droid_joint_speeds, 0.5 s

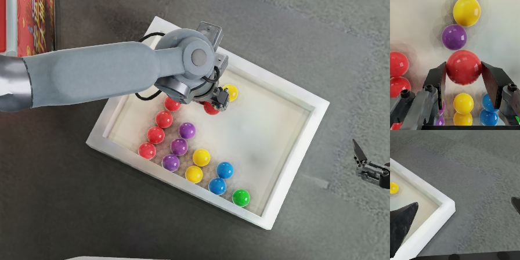R joints -120 49 44 114 33 -3 -7, 310 -340 240, 79 21 -58, 27 -96 1, 101. L joints 6 -70 70 -79 -127 34 -46, 382 -34 109, -2 -18 -98, -34 -92 18, 38. Camera 122 -8 1188, 19 1 -98, 4 -100 0

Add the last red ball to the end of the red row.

[0.00, 0.00, 0.00, 0.00, 0.00, 0.00, 0.00, 0.00, -0.20, 0.06, 0.24, 0.26, 0.14, 0.18, 0.51, 0.68]
